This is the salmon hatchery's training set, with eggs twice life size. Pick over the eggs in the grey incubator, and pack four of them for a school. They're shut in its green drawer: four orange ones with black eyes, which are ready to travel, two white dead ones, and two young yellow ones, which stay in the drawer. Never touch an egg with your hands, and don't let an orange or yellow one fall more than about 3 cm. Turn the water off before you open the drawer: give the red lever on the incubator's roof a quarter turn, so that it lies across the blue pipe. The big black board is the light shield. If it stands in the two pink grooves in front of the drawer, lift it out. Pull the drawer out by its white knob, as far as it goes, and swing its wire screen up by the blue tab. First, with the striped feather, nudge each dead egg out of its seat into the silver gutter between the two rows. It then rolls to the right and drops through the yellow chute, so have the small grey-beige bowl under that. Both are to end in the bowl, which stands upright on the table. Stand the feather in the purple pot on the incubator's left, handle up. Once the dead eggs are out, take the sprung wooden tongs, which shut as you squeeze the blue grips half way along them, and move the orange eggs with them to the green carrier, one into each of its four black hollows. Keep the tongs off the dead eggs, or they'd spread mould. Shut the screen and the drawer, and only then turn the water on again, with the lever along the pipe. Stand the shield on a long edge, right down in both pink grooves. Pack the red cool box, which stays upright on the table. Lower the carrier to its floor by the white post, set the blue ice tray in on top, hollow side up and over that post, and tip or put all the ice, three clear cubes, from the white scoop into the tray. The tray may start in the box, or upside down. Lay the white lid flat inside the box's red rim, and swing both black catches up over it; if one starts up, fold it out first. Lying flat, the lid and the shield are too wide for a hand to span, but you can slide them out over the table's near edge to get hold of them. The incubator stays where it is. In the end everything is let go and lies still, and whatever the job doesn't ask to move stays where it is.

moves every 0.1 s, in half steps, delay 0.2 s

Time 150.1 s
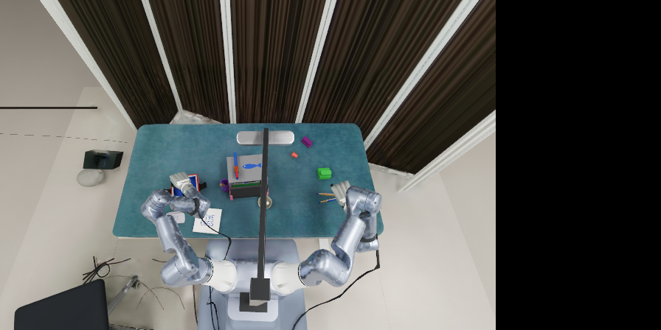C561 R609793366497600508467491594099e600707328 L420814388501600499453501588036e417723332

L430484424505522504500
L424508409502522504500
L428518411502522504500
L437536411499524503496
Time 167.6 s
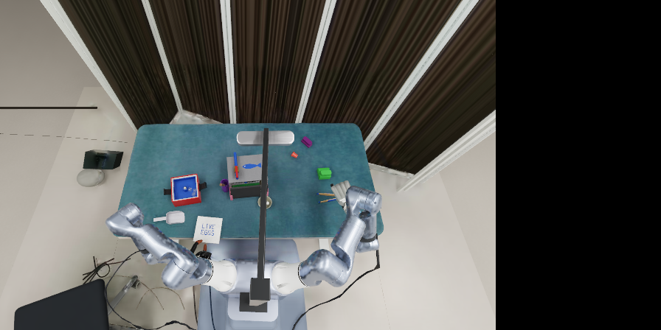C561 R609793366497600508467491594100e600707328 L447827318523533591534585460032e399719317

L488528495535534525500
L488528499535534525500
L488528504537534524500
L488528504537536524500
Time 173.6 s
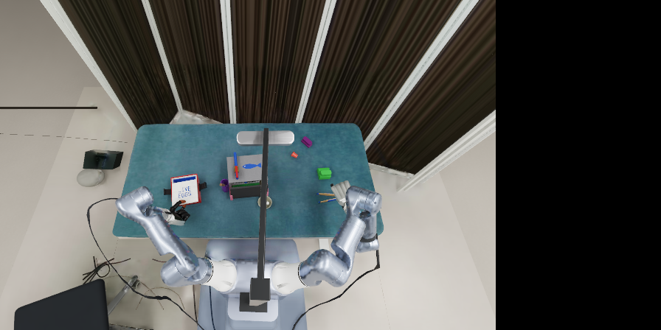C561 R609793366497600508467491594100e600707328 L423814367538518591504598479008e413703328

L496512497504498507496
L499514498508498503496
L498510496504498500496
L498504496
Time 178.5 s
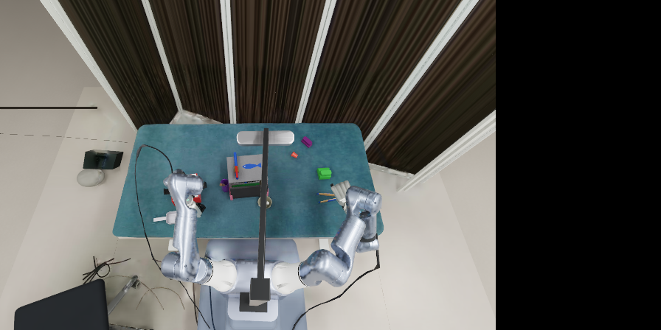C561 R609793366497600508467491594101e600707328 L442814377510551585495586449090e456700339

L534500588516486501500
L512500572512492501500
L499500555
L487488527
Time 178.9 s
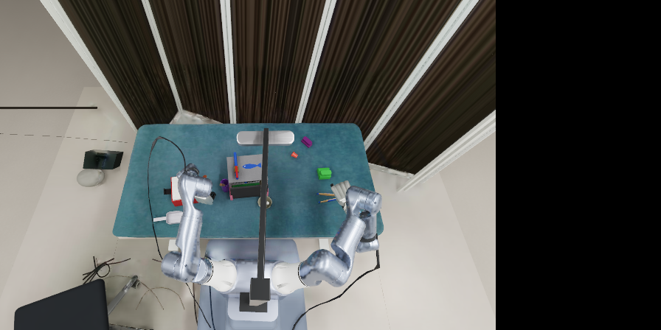C561 R609793366497600508467491594101e600707328 L449814394502542591500591458099e461704339

L488476508
L487464502
L489460501
L481462498
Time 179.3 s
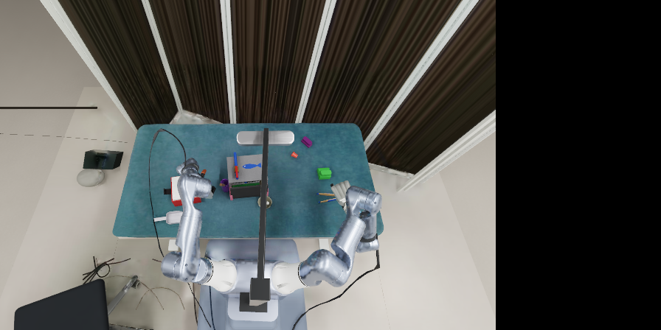C561 R609793366497600508467491594101e600707328 L447810397502542591500591458099e460704339

L474468498
L471478497
L473488496
L482496496
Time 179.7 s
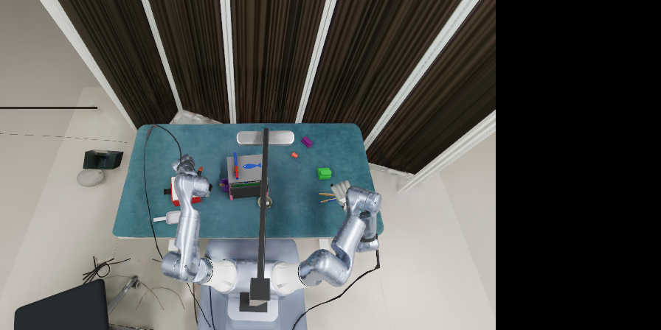C561 R609793366497600508467491594101e600707328 L443804397502542591500591458099e458700339

L490500498
L505498502
L517494503
L517494503
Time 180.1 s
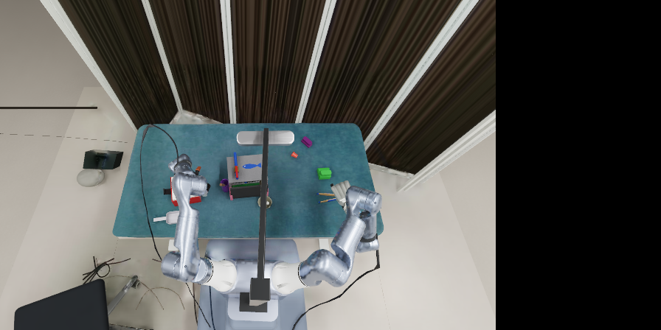C561 R609793366497600508467491594101e600707328 L442803397501542591500591458099e458699338

L506500499
L498502496
hold
hold
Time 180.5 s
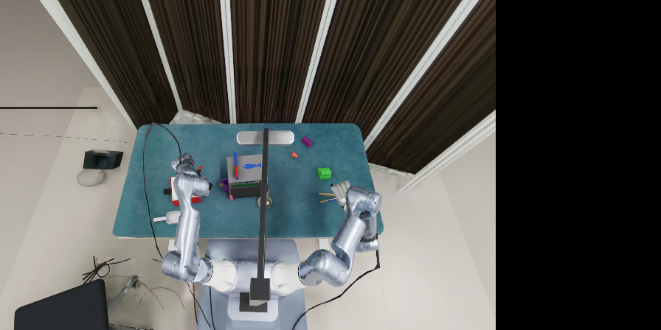C561 R609793366497600508467491594101e600707328 L444802397501542591500591458099e459698338

hold
L496480497
L495458496501502502500
L462454483508506503500
L430464468511508503500
L400482459512504505500
L396494459512504505500
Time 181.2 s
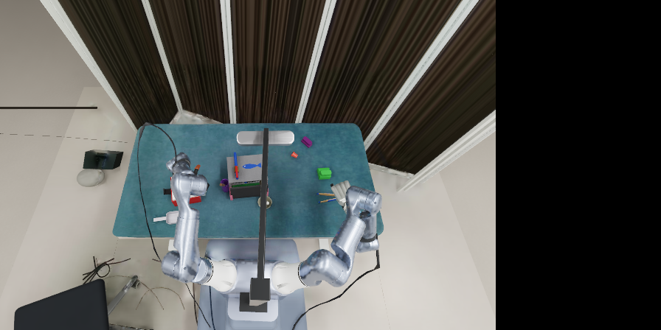C561 R609793366497600508467491594101e600707328 L437795393505538592496592462099e455692336

L391508454509502504500
L394512455509504504500
L398520458509504504500
L403526460510502502500
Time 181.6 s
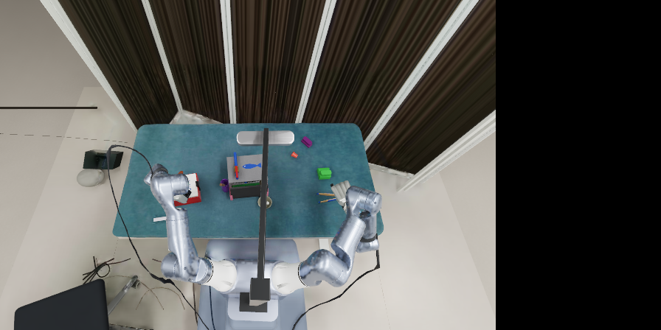C561 R609793366497600508467491594101e600707328 L417795385510532594490595469099e440689333

L416542467512502496500
L423556472514500493500
L435570491518500486500
L442580505520502483500
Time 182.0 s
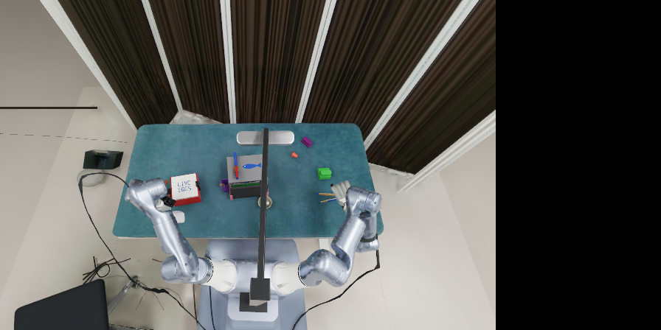C561 R609793366497600508467491594101e600707328 L401803378515523596490597478099e423697330

L465550524512500489500
L483518533
L502482535
L506470517
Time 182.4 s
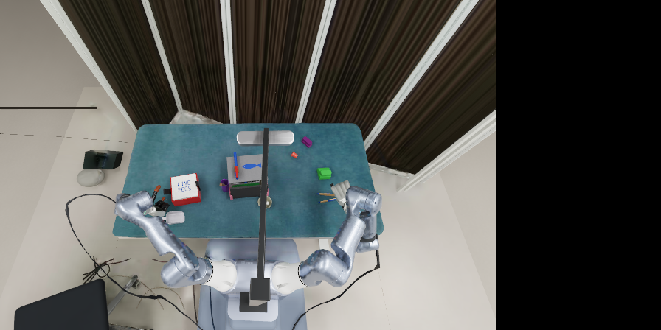C561 R609793366497600508467491594101e600707328 L392813382516514598498599487099e411709328

L510462506
L514460506
L523466506
L529472508
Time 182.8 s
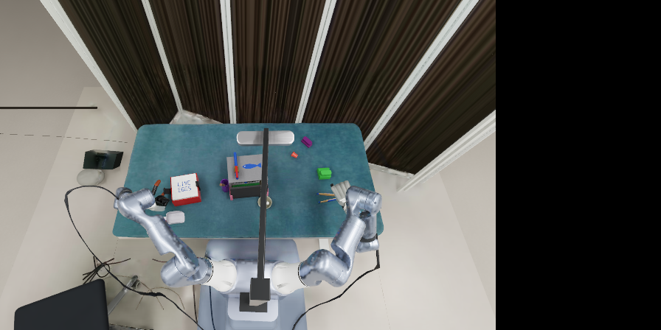C561 R609793366497600508467491594101e600707328 L394806384517514598497599486099e413706329

L529482508e508474498
L524488508e505480497
L513494504
L506496504
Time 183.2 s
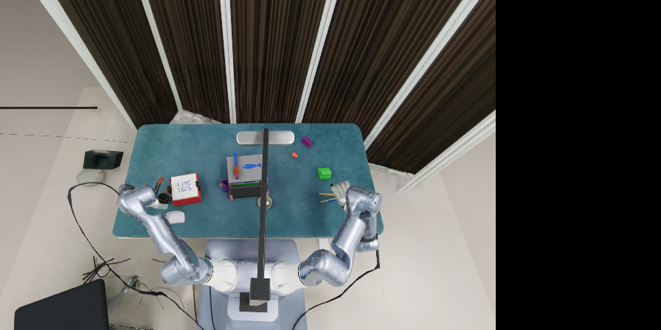C561 R609793366497600508467491594101e600707328 L399803385517514598497599486099e416701329

L488496499
L476492497
L480494497
L492498497
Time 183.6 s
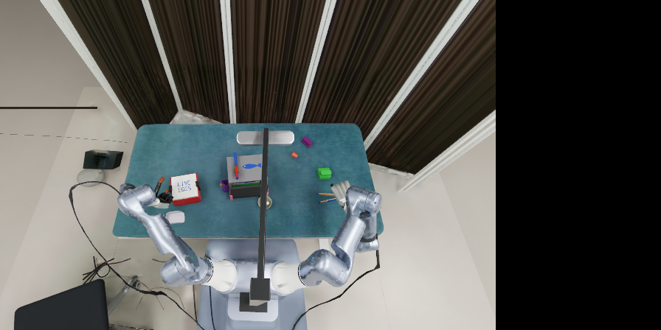C561 R609793366497600508467491594101e600707328 L398802385517514598497599487099e415700328

hold
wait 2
L496480497
L493460495
L484460463
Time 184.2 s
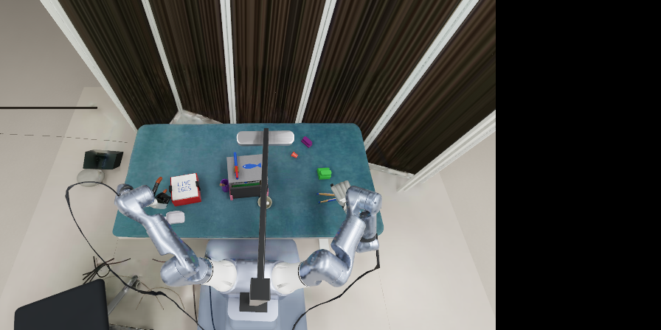C561 R609793366497600508467491594101e600707328 L397800385517514598497599487099e414699327

L477470433
L468490406
L465502401
L467512400
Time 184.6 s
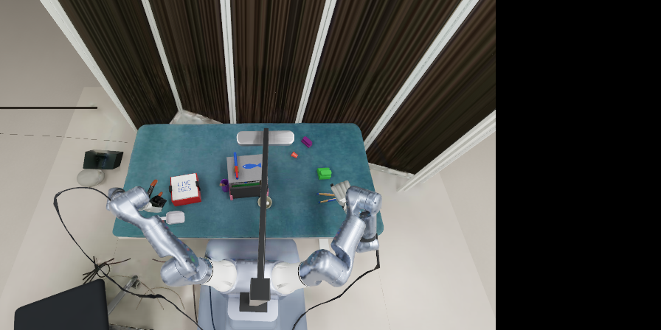C561 R609793366497600508467491594101e600707328 L393794373519513597497599487099e411693322

L467512405
L480508443
L491504482
L502500504
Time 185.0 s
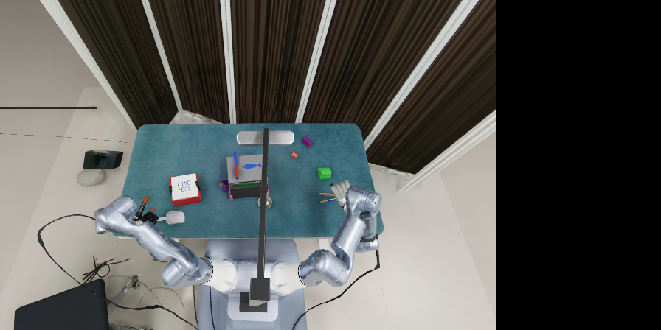C561 R609793366497600508467491594101e600707328 L387796355517514597497599486099e406692315

hold
hold
hold
hold
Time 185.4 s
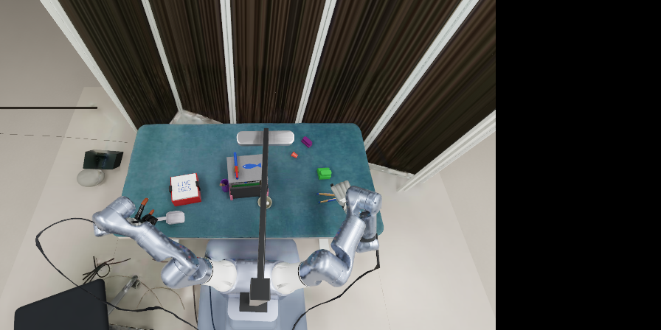C561 R609793366497600508467491594101e600707328 L387796356517514598497599486099e405692314

hold
hold
hold
hold
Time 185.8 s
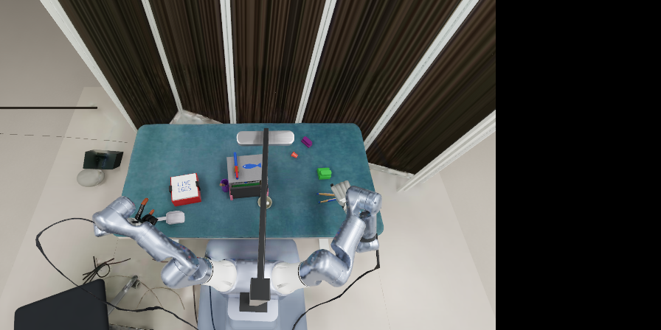C561 R609793366497600508467491594101e600707328 L387796356517514598497599487099e405692314

hold
hold
hold
hold
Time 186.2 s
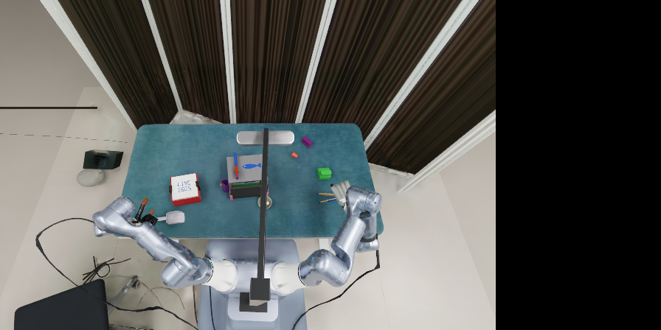C561 R609793366497600508467491594101e600707328 L387796356517514598497599487099e405692314

hold
hold
hold
hold
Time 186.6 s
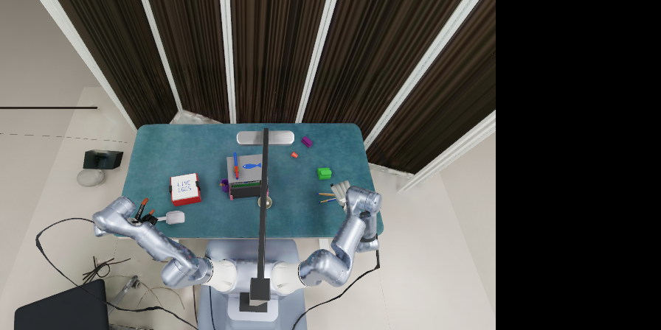C561 R609793366497600508467491594101e600707328 L387796356517514598497599487099e405692314

done
